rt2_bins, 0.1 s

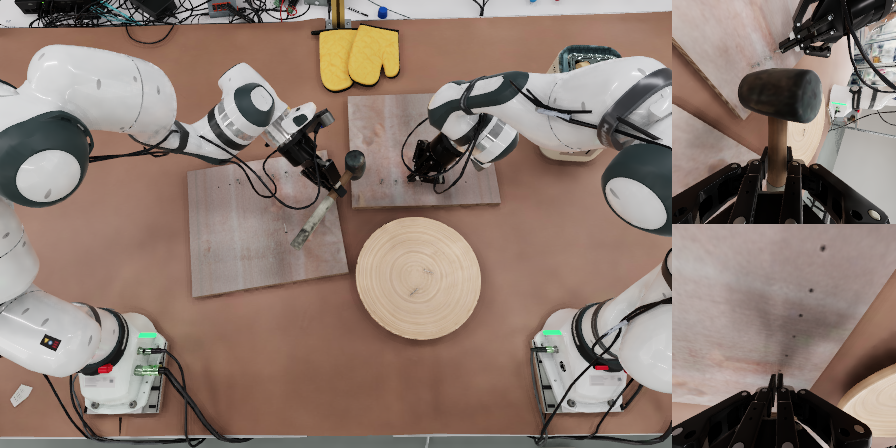R 405 -178 45, -13 49 -86, -96 -27 -1, 6. L 331 16 123, -51 -62 -60, -34 -49 80, 26. Camera -97 -4 1034, 36 3 -93, -1 -100 -3

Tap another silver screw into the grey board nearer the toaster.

0 128 129 128 128 128 127 255 128 128 128 128 128 128 254
